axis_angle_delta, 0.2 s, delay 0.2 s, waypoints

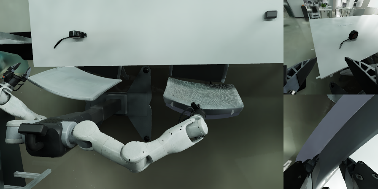R 105 -785 164, 23 -20 -95, 90 43 13, 32. L 360 397 148, 76 -33 -56, -39 -92 2, 80. Camera 322 -642 1306, -12 18 -98, -1 -98 -18

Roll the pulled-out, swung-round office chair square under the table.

right position: 3.0 0.1 0.0; rotation: 0.19 -0.96 -0.20 0.5; gripper: 0.0
